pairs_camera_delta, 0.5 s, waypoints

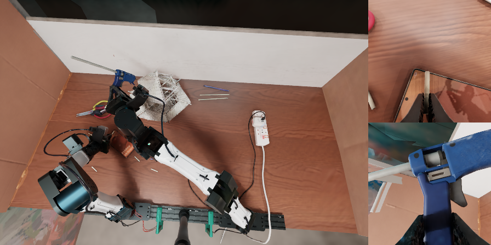R -237 -111 597, -48 -82 32, 31 18 93, 23. L -389 72 909, 30 -41 86, 93 32 -18, 3. Camera 914, 0 -40 -92

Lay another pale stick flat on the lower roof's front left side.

R: position x=+0 y=+0 z=+0 grip=-23 | L: position x=+85 y=-143 z=-47 rotation rx=+8.0 ry=+18.6 rz=+32.2 grip=-3
